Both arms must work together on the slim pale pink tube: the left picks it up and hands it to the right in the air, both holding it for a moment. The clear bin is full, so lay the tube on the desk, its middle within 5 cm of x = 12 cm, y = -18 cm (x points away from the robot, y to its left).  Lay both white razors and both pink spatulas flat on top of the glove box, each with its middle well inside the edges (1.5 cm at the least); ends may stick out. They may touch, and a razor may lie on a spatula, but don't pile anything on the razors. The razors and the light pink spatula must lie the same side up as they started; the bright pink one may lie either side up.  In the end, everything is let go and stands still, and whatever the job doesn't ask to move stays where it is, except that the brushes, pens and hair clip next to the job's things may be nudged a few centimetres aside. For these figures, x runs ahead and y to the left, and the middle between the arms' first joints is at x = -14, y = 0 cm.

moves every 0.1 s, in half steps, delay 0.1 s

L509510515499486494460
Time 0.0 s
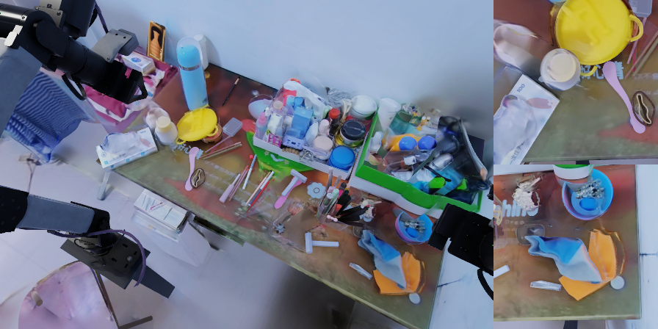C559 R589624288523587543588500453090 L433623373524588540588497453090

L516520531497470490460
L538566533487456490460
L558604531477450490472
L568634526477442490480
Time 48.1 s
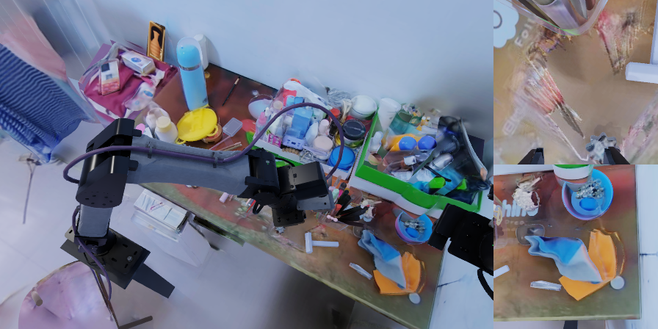C559 R589624288523587543588500452090 L532673318538591515508513401027

L560536422502522497500
L532544454503512502500
L514540483502506504500
L510532500
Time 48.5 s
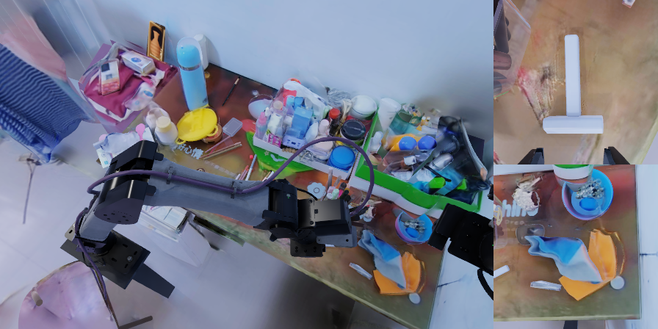C559 R589624288523587543588500452090 L541675304542590511496514401027

L509524505
L509522505
L509522505
L509522505
L508520503
L508514503
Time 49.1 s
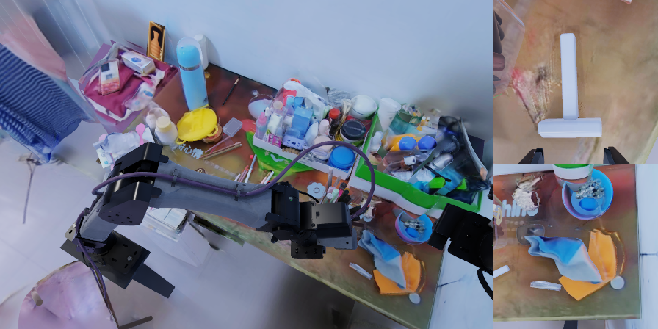C559 R589624288523587543588500452090 L541677304541591511495514401027

L505504504
L503498502
L503496502
L500498503
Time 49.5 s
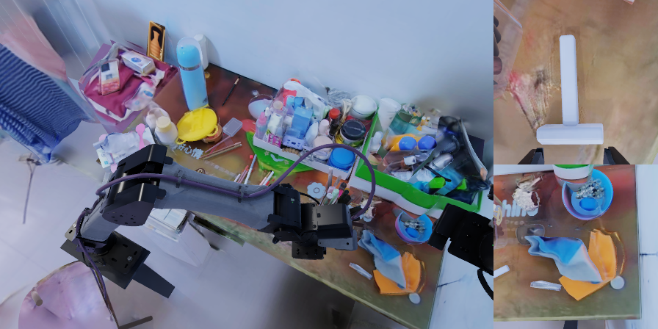C559 R589624288523587543588500452090 L542679304541591511494514401027

L500498500
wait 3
L515512507504498498500
L532522518508496496500
L553554520511496493500
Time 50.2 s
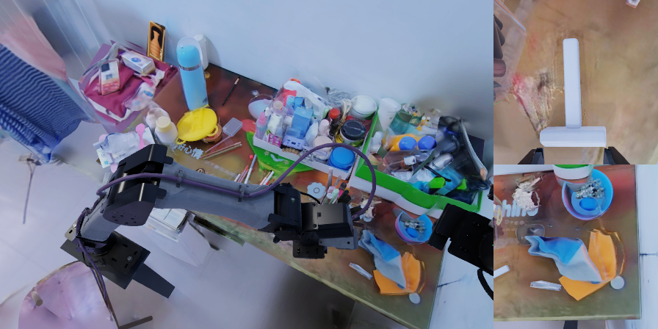C559 R589624288523587543588500452090 L543679305542590512495515401027

L564580523509496492500
L540588517506496499500
L514582511503498502500
L501550506
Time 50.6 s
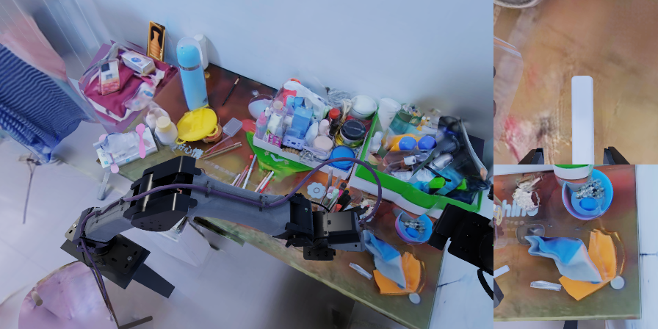C559 R589624288523587543588500452090 L550691307542589516497519402027

L499528502501500498500
L496520502
L492520501
L489520501
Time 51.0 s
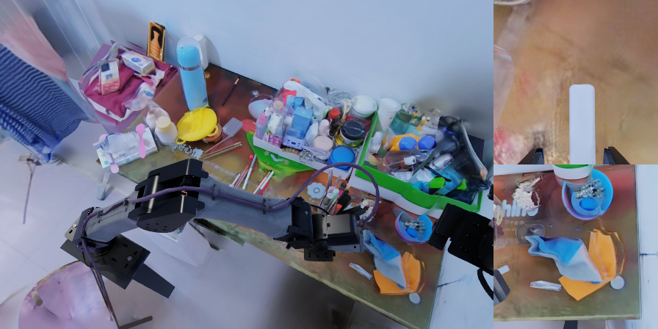C559 R589624288523587543588500452090 L551694308543589516498519402027

L487522500
L487522500501500506500
L487518500
L493512499
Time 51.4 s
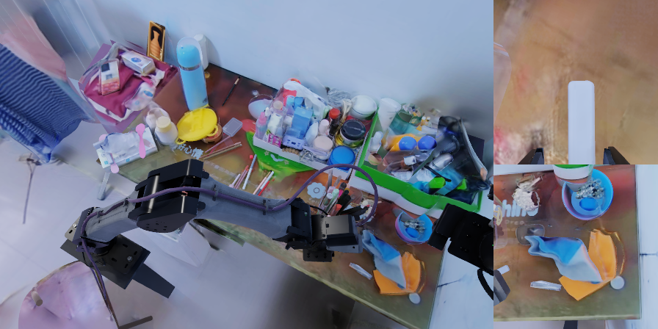C559 R589624288523587543588500452090 L551695308543589517498520402027

L496508499
hold
hold
hold
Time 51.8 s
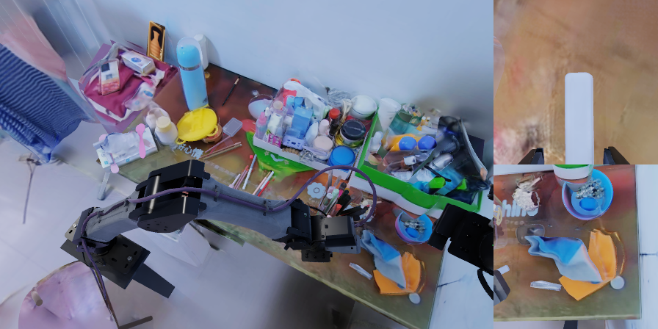C559 R589624288523587543588500452090 L550697308542589517497520402027

hold
L500502497500500500493
L500506497500500500493
L500504497500500500486
L500504497500500500488
L505476497500500497490
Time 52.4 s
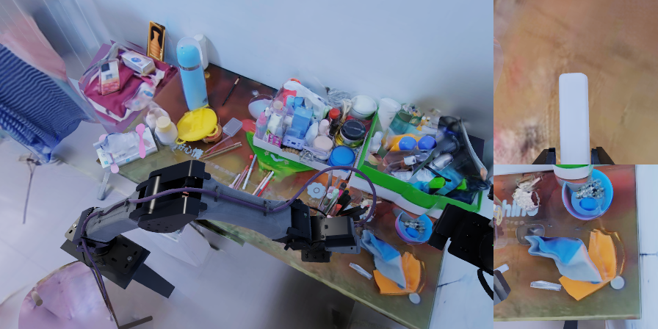C559 R589624288523587543588500452090 L550697308541589517497520402016

L511452496499500492492
L505410497498500493495
L500370497498500493495
L463352499488498503490
